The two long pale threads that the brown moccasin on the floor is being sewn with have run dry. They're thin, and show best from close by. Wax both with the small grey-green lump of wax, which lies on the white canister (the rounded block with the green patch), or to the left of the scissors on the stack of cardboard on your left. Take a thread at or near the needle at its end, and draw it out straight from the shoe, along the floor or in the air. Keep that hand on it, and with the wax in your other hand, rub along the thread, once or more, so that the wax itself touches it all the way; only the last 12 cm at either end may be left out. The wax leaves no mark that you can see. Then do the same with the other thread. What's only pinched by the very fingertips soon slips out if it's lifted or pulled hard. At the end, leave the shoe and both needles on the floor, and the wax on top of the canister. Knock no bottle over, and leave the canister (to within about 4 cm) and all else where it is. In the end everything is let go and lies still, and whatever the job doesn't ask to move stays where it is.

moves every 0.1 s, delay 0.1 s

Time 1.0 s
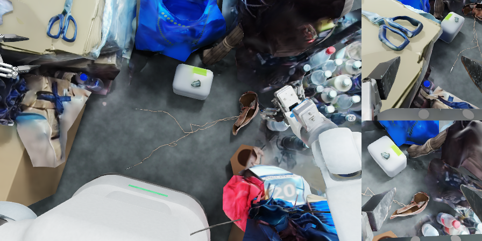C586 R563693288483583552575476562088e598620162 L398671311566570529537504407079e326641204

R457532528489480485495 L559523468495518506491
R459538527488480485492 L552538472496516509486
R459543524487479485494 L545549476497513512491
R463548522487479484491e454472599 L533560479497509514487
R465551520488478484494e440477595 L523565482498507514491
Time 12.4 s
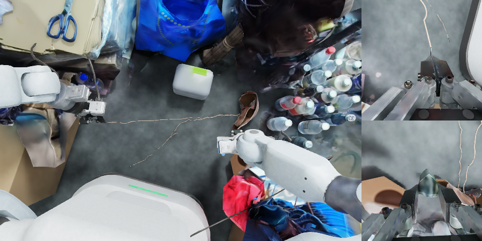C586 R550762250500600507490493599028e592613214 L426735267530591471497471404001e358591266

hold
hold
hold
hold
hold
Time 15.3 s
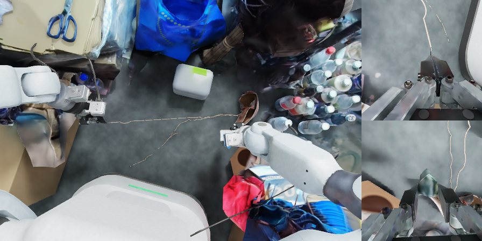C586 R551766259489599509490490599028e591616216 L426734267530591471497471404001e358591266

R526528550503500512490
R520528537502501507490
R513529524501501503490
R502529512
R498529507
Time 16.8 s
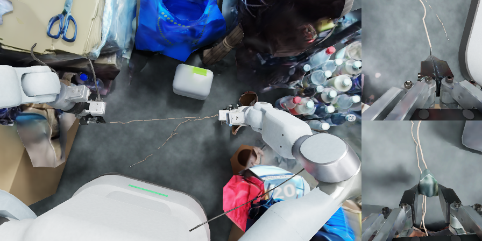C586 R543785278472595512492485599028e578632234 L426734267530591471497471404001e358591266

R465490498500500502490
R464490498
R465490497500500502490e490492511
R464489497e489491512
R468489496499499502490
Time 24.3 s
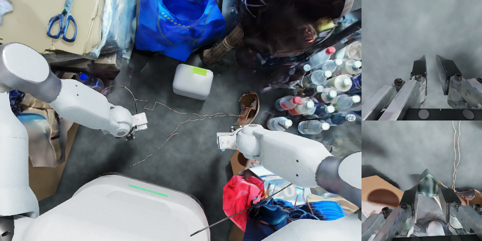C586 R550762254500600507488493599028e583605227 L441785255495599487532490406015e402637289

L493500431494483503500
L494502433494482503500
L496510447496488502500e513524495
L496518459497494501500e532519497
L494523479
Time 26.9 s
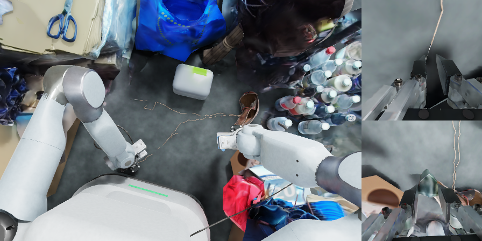C586 R550762254500600507488493599028e583605227 L441799220498597476562482424015e430651284

L499503501
L500503501
L499503501
L499504502
L500500500
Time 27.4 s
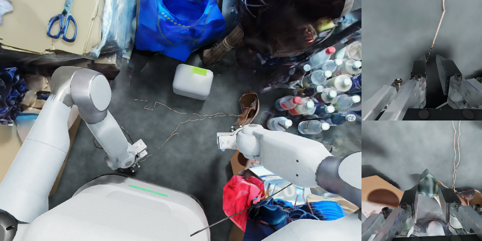C586 R550762254500600507488493599028e583605227 L441800220497597475562482424015e434651283

hold
L500499500
hold
L500500500500500500495
L500501500500500500495
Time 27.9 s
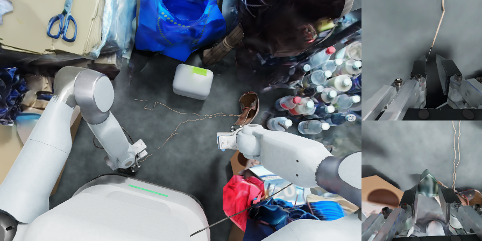C586 R550762254500600507488493599028e583605227 L441800220498597476562482424014e436650283

L500502500500500500493e496502500
L500503500e499502499
L499503500500500500492
L500502500
hold
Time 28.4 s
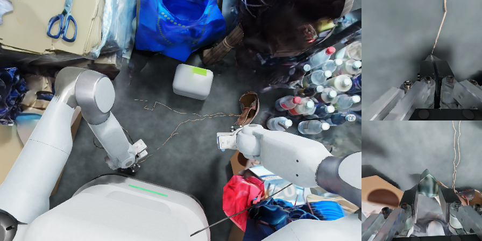C586 R550762254500600507488493599028e583605227 L441801220498597476562482424002e436650283

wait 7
L499493503
L499484505
L494474517500505496499e470475516
L489470526500510492499e457468519
L487475527501508493499
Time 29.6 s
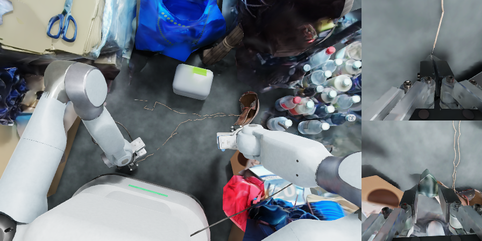C586 R550762254500600507488493599028e583605227 L440794224500597476557480420002e432645285

L491481519500507494499
L494490509500504497499e479489505
L496496505e481498503
L501499498
L501499497
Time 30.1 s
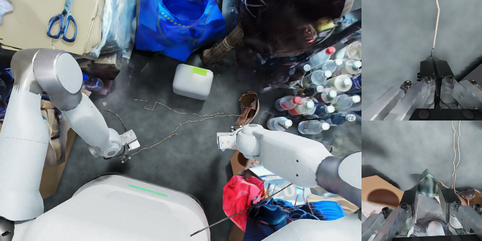C586 R550762254500600507488493599028e583605227 L437788231505597476549477416002e421637289

L499500498
hold
hold
hold
hold
L498491505500502499499
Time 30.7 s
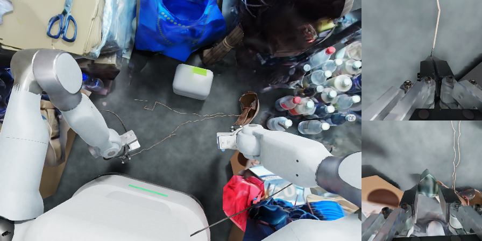C586 R550762254500600507488493599028e583605227 L437788231505597476549477416002e420636290

L497483511501503498499
L493468524502505496499e471463506
L490457530502507495499e461451504
L490449537502507494499
L490445538502509493499
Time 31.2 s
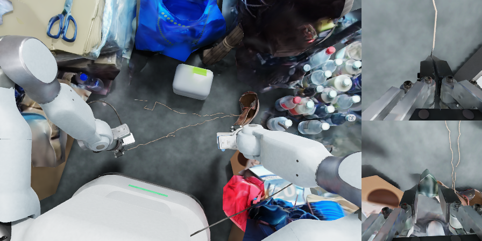C586 R550762254500600507488493599028e583605227 L434775239509597477539475411002e410621291

L487444541503509493499
L486444540503509493499e465432481
L486445540504508494499e463437475
L487446540504508494499
L485454532503506495499
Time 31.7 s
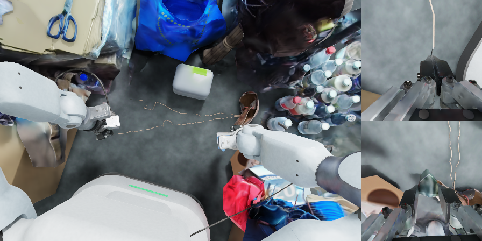C586 R550762254500600507488493599028e583605227 L428748258517596478520475405002e395590283

L480462525502504496499
L474473512501502498499
L471480506e476480478
L477488500e479488484
L484492500
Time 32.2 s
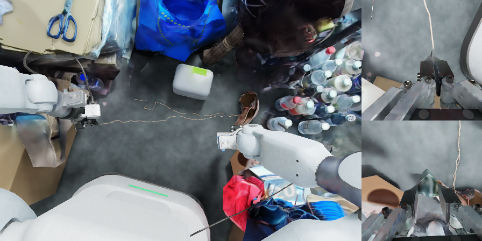C586 R550762254500600507488493599028e583605227 L418733265520596479513476404002e385573272

L488494500
L488494500
L493496500
L497498500
hold
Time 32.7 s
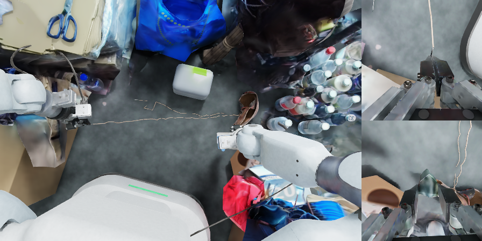C586 R550762254500600507488493599027e583605227 L413731265520596479513476404002e382571269

hold
hold
hold
hold
hold
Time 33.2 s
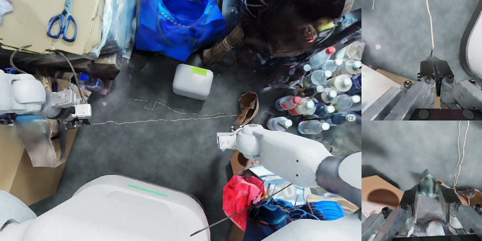C586 R550762254500600507488493599027e583605227 L412731265520596479513476404002e382571268

hold
hold
hold
hold
hold
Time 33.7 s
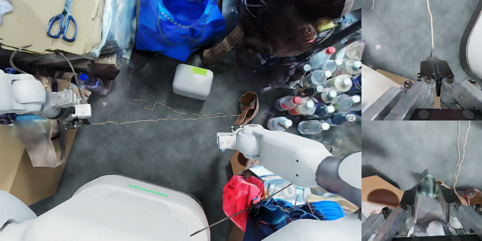C586 R550762254500600507488493599027e583605227 L412731265520596479513476404002e382571268

hold
hold
hold
hold
hold
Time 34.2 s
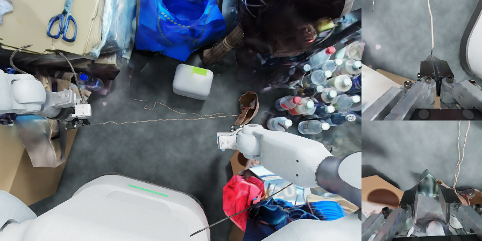C586 R550762254500600507488493599027e583605227 L412731265520596479513476404002e382571268

hold
hold
hold
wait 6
R503507508501500503490
R506513516501500506490
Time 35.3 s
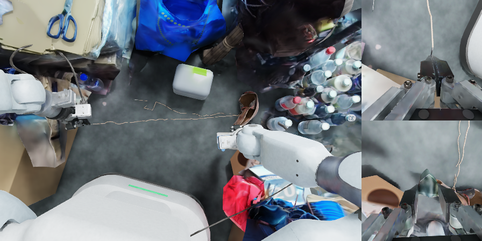C586 R549762255498600507488493599027e583608227 L412731265520596479513476404002e382571268

R514525529502500510490
R518533540502500514490
R523537541502502514490
R521537540503502513490
R513534527502501508490
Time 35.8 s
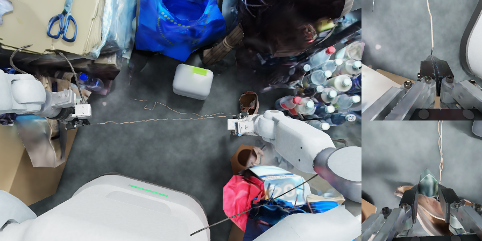C586 R555775270477597510491487599027e584619228 L412731265520596479513476404002e382571268

R506531518
R496528510
R492528506
R492522503
R494516502
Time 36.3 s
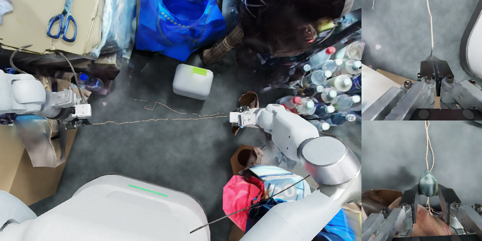C586 R556789276473596511492486599027e579634233 L412731265520596479513476404002e382571268

R492508502e489505511
R489504501e489500512
R483498498500499501490
R478495497
R469492497500500502490
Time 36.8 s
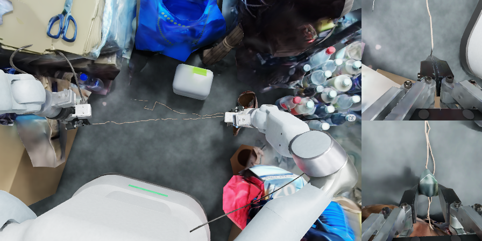C586 R551792277472595512492486599027e576636236 L412731265520596479513476404002e382571268

R463490498e490489512
R461489498500499503490e489489513
R463489496
R466490495
R463489496499500502490
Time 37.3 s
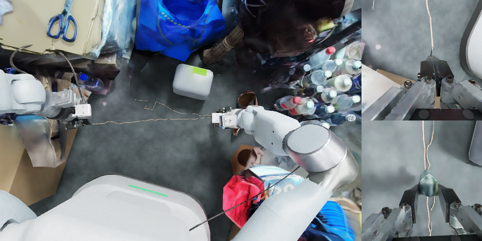C586 R536788276470595512492485599027e573632240 L412731265520596479513476404002e382571268

R462488498
R463488498500499502490
R462488497
R463488496500500502490
R463487497500500503490
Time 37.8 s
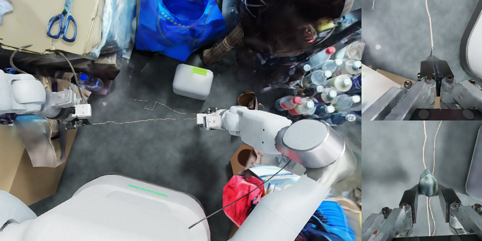C586 R520782274468594511493486599027e569629243 L412731265520596479513476404002e382571268

R463487497e487492511
R464487497e485492512
R464487496499499502490
R465487495
R465486496500499502490
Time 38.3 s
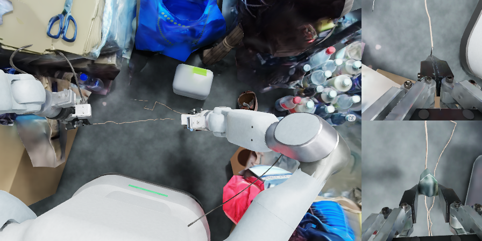C586 R503777273466593511494486599027e565626247 L412731265520596479513476404002e382571268

R464486496
R464486497500499503490
R463485497500499503490
R466486497500500502490
R464485496500500503490
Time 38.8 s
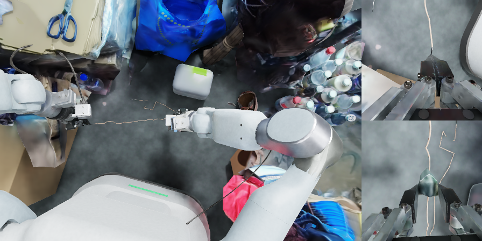C586 R487770272463592511494486599027e561624250 L412731265520596479513476404002e382571268

R464485495500499503490e496503502
R465485496500499503490e497504502
R464485494499499503490
R465485494499500503490
R464484495500500503490
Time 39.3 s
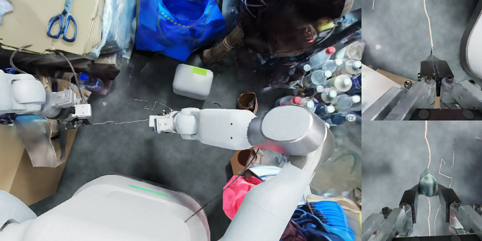C586 R470763270459590510494486599027e558625252 L412731265520596479513476404002e382571268

R465485495500499503490
R465484494499499504490e496508502
R466484495499499504490e498510500
R466484494499500505490
R466483494500500505490
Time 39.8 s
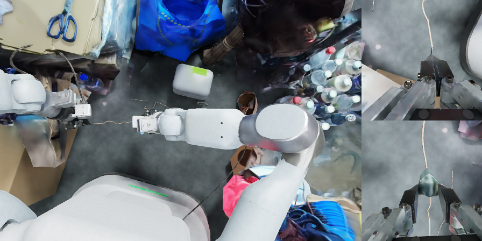C586 R454755269454588510495486599027e554627253 L412731265520596479513476404002e382571268

R466483494500499504490
R466482494499499505490
R466482494499499506490
R471484495499500506490
R473485495499500506490e498509500
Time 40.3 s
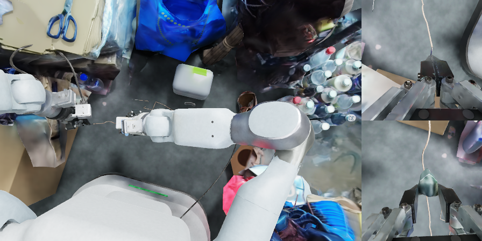C586 R441748268447584509496486599027e552629255 L412731265520596479513476404002e382571268

R484491496500500504490e500507499
R493497497
R499500498
hold
hold
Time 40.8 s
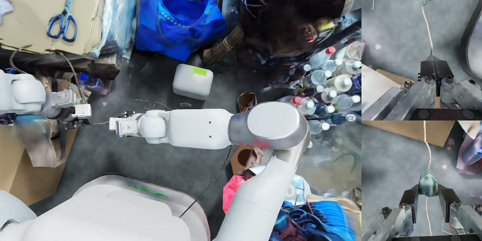C586 R436745267444582509497486599027e551631255 L412731265520596479513476404002e382571268

hold
hold
hold
hold
hold
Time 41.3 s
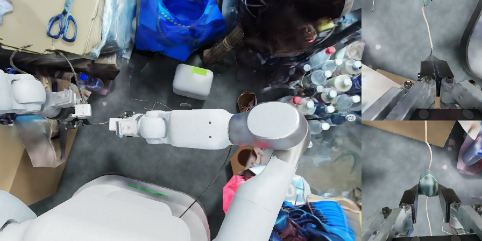C586 R436745267444582509496486599027e551631255 L412731265520596479513476404002e382571268

hold
hold
hold
hold
hold
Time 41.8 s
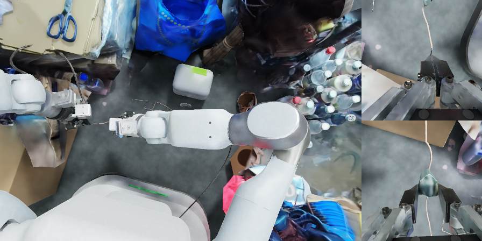C586 R436745267444582509496486599027e552630255 L412731265520596479513476404002e382571268

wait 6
R509495500
R518490500
R535486505500500497490 L503509501501500502500
R546483508500499496490 L505517502503500503500
R554492524499499489490 L509532503505501506500
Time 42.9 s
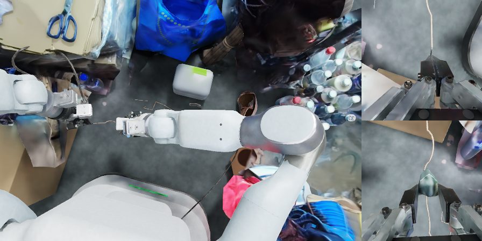C586 R445741267445583509496487599027e556625252 L413733266519596481514478403001e383573271

R555502535499500483490 L511543504506501509500
R554506546500500480490e489475505 L516553503506501510500
R554508546499500480490e485480507 L517559505507501511500e525563535
R553508548500500481490 L517562503508502511500e526570530
R553508548500500481490 L517561503507501510500
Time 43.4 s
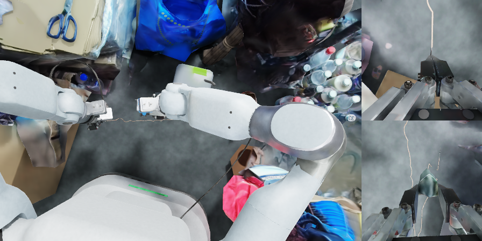C586 R472743283471596505491492599027e555612252 L418756270501600494516494401001e394595285

R555508547499500480490 L515562501503501505500
R555507547500500480490 L513563504
R555507547500500480490 L506560505
R555508546499500481490e473511511 L506555505e507554499
R545516540500500484490e480523509 L504543503e504542497
